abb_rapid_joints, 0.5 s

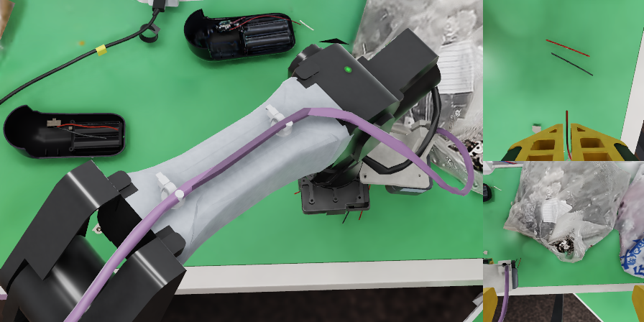R joints -13 78 98 -83 -6 -10, 277 -277 307, 46 -1 -89, -2 -100 0, 93. L joints -50 120 97 -64 1 39, 262 -89 69, 1 -6 -100, -100 -1 -1, 1. Camera 18 1 856, 33 0 -94, -3 -100 -1
T_ROB_R: MoveAbsJ [-12.8,77.7,98.2,-83.3,-5.5,-10.1], vmax, fine, tool0;
T_ROB_R: g_MoveTo 93.0;
T_ROB_L: MoveAbsJ [-50.0,120.0,96.9,-63.7,1.5,39.3], vmax, fine, tool0;
T_ROB_L: g_MoveTo 0.7;

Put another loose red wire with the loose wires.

T_ROB_L: MoveAbsJ [-55.2,127.5,98.8,-55.4,1.5,14.9], vmax, fine, tool0;
T_ROB_L: g_MoveTo 0.0;
